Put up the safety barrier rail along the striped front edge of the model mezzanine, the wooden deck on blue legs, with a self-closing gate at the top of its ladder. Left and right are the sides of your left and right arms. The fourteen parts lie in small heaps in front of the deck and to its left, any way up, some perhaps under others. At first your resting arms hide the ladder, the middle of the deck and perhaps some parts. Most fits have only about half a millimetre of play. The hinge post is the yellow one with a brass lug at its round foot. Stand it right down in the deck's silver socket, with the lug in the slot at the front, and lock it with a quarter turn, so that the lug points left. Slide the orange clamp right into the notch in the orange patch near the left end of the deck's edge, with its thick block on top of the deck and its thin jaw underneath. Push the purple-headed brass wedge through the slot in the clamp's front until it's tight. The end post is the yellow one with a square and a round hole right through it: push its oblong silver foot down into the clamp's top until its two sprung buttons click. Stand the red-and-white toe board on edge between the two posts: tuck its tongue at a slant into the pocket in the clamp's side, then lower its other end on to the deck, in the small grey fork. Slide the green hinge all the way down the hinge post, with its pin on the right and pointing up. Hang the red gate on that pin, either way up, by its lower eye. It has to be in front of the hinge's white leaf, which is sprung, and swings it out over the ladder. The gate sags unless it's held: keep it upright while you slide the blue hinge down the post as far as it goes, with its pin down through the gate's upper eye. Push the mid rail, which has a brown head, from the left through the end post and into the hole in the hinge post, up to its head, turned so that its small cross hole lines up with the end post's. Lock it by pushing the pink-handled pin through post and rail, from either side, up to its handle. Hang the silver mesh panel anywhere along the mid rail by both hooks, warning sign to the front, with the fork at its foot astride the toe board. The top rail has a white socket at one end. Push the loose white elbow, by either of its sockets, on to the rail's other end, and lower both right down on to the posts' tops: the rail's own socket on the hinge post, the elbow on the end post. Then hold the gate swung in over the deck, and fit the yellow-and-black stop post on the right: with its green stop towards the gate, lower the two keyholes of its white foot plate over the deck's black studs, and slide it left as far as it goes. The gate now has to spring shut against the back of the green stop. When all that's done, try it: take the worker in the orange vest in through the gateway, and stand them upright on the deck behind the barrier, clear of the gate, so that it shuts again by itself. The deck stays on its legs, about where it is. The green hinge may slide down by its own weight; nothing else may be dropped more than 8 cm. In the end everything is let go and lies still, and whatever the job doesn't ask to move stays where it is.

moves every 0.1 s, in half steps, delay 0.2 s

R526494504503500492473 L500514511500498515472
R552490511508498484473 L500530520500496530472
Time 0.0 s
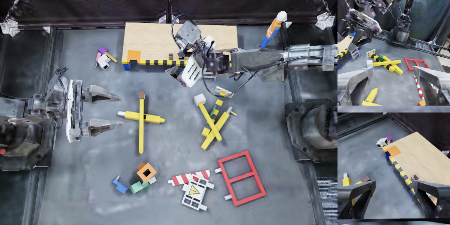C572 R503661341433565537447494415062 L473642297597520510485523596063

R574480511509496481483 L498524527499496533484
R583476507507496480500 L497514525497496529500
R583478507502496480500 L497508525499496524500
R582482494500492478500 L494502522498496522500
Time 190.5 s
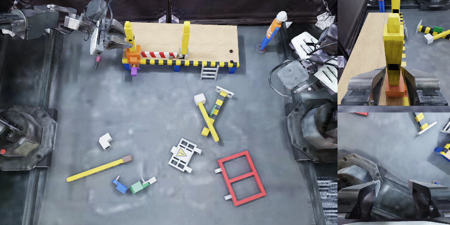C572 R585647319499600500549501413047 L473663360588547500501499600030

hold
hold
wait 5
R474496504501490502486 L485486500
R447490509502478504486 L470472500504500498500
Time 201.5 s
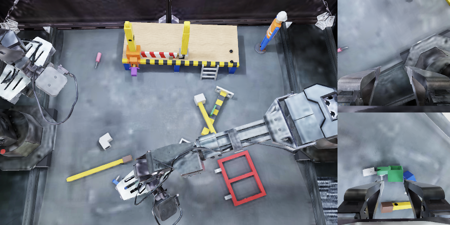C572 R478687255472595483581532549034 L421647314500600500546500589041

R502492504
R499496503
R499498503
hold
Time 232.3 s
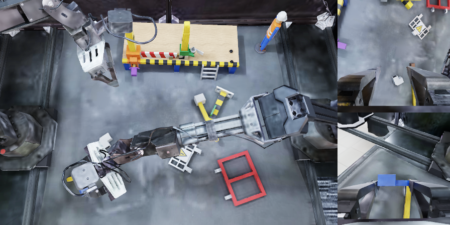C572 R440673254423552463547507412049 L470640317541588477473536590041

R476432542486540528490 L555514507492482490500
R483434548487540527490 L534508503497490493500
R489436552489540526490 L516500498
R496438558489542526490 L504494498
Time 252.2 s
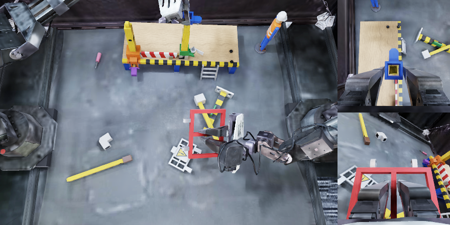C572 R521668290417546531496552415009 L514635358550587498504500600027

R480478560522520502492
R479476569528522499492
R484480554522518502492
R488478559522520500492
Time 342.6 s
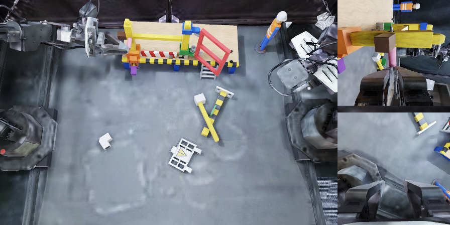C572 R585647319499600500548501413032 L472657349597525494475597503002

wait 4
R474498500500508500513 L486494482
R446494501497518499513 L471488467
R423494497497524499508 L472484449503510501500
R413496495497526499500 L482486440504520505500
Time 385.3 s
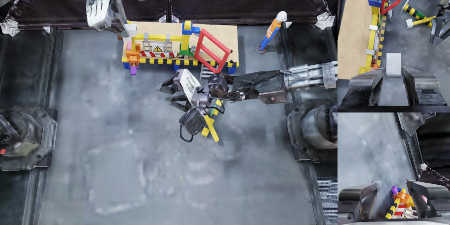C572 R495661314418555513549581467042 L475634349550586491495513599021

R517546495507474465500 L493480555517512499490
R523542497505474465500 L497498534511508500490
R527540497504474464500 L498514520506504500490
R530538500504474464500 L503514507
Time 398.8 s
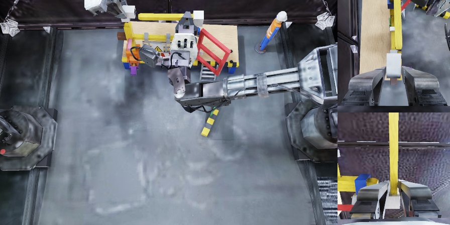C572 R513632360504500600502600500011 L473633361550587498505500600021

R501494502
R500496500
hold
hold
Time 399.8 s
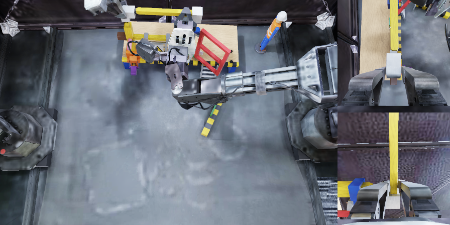C572 R512630362505500600498600500011 L473633361550587498505500600021

R497508499
R499506498
R499504498
hold
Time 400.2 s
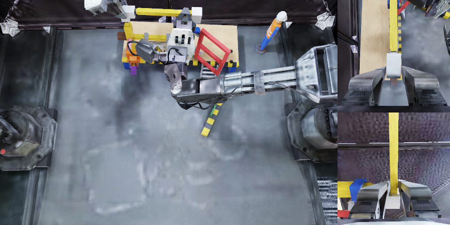C572 R512630362506500600499600500011 L473633361550587498505500600021

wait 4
R498502501497500499490
hold
R498502501496500500490
R496500502
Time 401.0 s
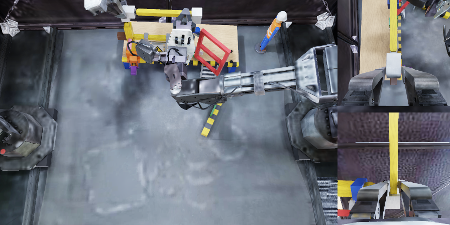C572 R512631362506501600500600499011 L473633361550587498505500600021

R496500500
R496500500
hold
R496500500
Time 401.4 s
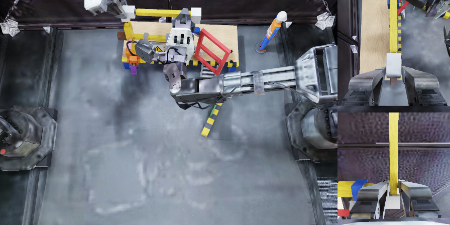C572 R511631362506502600500600498011 L473633361550587498505500600021

R496500502
R494500500
R491500499
R489500500
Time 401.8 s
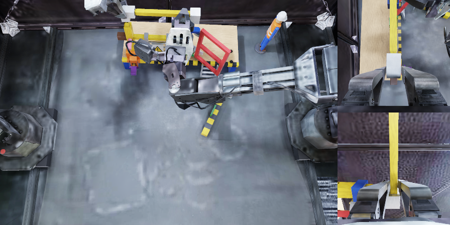C572 R511631362506502600500600498011 L473633361550587498505500600021

R487500501
R486500502
R485500500
R483498501
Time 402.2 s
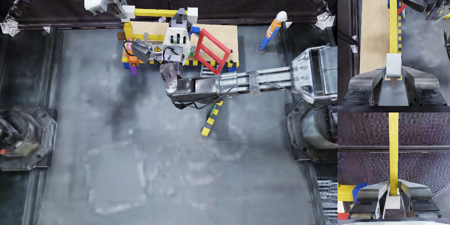C572 R509631362506502600500600498011 L473633361549587498505500600021

R483500501
R490500502
R496500500
hold
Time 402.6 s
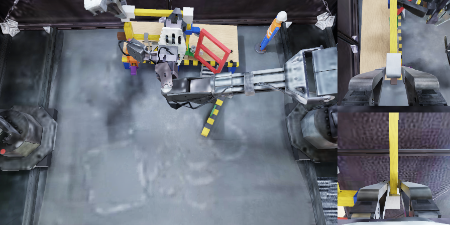C572 R506631362506502600500600498011 L473633361549587498505500600021

hold
hold
hold
hold
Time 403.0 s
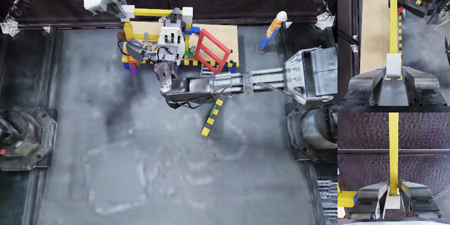C572 R506631362506502600500600498011 L473633361549587498505500600021

R502504499 L503506497498498501490
R504510498 L504508498
R504516498496500502490 L504514498498496501490
R504514498 L504512498
R504512498 L503510497
R502508499 L503508497
R502506499 L503508497
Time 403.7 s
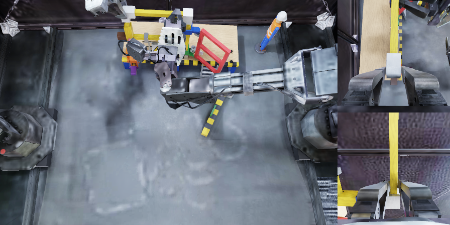C572 R506632362507504600500600496011 L473634361550587498503500600021

R502506499 L503506497
R502506499 L503506497
R502506499 L501504497
hold
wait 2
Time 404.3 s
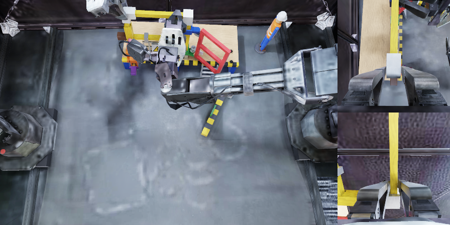C572 R507633362506504600499600496011 L474634361549587498503501600021

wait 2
R499502498 L500502500
R499506498 L500506500
R499508498 L499510498
R499510498 L502510499
R498510501 L502510499
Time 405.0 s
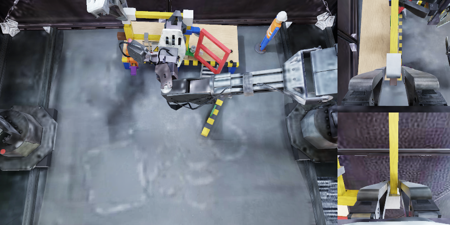C572 R507633362506504600500600496011 L474635361549587498503501600021

R498512501 L500510500
R498514501 L500514500
R500514500 L500516500
R500512500 L502512499
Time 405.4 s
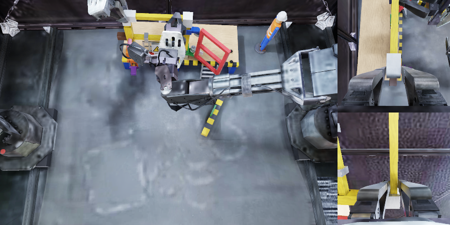C572 R507635362506504600500600496011 L474637361549587498502501600021

R500510500 L502510499
R500514500 L502514499
R500510500 L502510499
R500508500 L500508500
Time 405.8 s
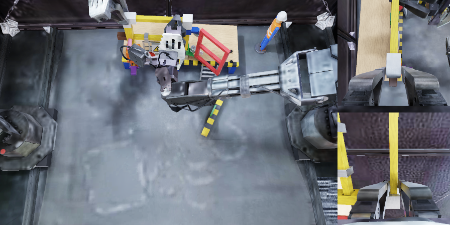C572 R507637362506504600500600496011 L474639361549587498502501600021

R500500500 L500500500
hold
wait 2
R500500500500500500514 L501500502500500500524
R500500500500500500511 L501500502500500500524
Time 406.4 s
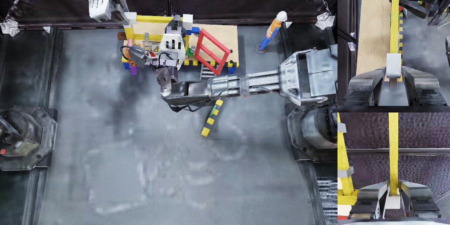C572 R507637362506504600499600496011 L474639361549587499502501600021

R500500500500500500508 L500500500500500500519
hold
hold
L500500504
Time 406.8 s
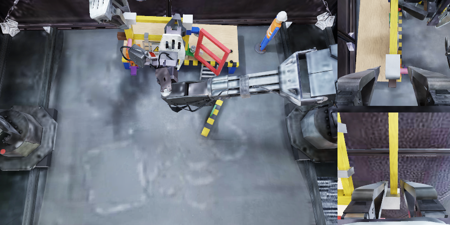C572 R507638362506504600499600496020 L474639360549587498502501600043

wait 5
R499496481 L492474501503500497500
R495490461501500502500 L482450503505500496500
R508486442494502500500 L481436497508506499500
R525484435487502499500 L484426494509512501500
R546476438478504498500 L495440483511522506500
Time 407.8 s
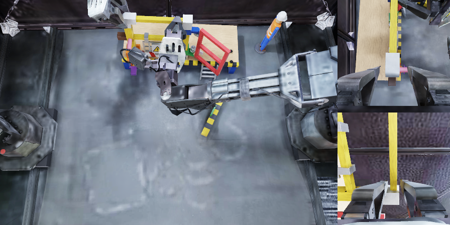C572 R507637359507504600500600496020 L473637360549587498503501600043

R560470442473506498500 L503452477514526507500
R562472446473506498500 L512462471514528507500
R565476447472506496500 L514464470514528507500
R565480447470504495500 L514464472512530508500
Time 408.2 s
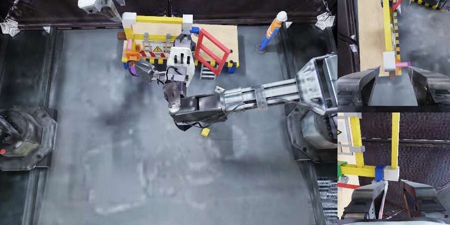C572 R514636348509516598502599484020 L472629358545589497514497599043

R566480446470502495500 L515468474512528508500
R566484446470500495500 L518474475512528508500
R568488446469500493500 L520478476514530507500
R565490449469500493500 L520482476512528508500
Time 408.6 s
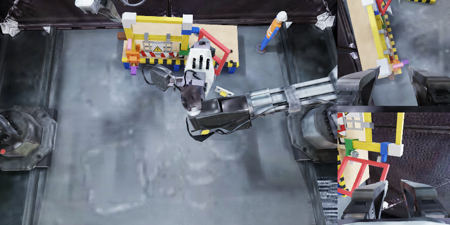C572 R525633339513532594505594467020 L474624354541591496530491595043

R566494451469498493500 L528490478512528508500
R568496450468496492500 L534498482515530509500
R565498453471496493500 L533504486515528509500
R567502457469496493500 L540512486514528507500
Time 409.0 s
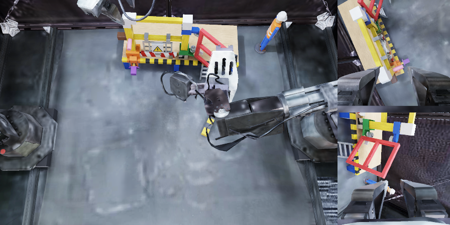C572 R536632330514547587510587451020 L477622350536593496546486588043

R573506461467496494500 L545520488512528508500
R570506466470496495500 L545524488512528508500
R572512470470496500500 L547528487512528508500
R574516474468496502500 L550530486514528507500
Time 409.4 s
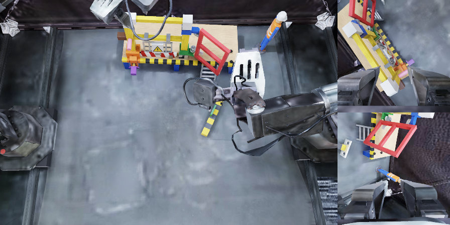C572 R548632323515562577514576437020 L484625348530595497561483578043

R570516475468496502500 L551530487513528505500
R570522475468498502500 L552532485513528505500
R572526475467498505500 L553534482513528505500
R568526476469498504500 L551532481513528505500
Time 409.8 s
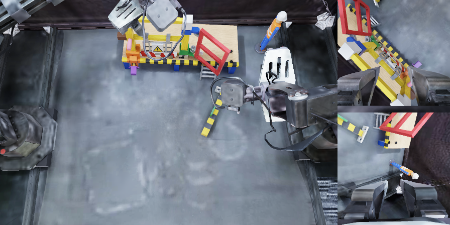C572 R562633318513575565513564424020 L492632346525597499573482565043

R567530474469500504500 L551534477513530505500
R569536473467500503500 L553536476515530505500
R559534475469500504500 L546530476513526505500
R547534483468504502500 L549532473513528505500
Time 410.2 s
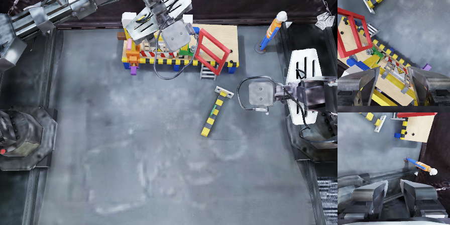C572 R575637314509586551511550414020 L501640343521598502584481551043

R538536488468510500500 L552538470515532505500
R527530493471510499500 L545530473512528504500
R515526500472514501500 L545532468512528504500
R507524506472518501500 L546534466513532505500
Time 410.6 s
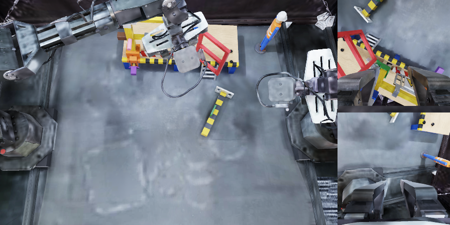C572 R584642312508594534507534406020 L509648339518598505592482534043

R501520508477518501500 L539530469512528504500
R498518512476518506500 L541530463512528504500
R496518512473518509500 L544534460515530505500
R495516513477518507500 L538528467512526504500
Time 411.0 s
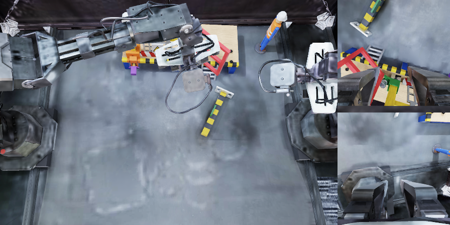C572 R586645313509598520496520402020 L516655333515599508597484517043

R494514516479520511500 L538528460512528504500
R490512517478518514500 L541534459514532503500
R491510519481518512500 L535528464512528504500
R492510512488512507500 L536528457512528504500
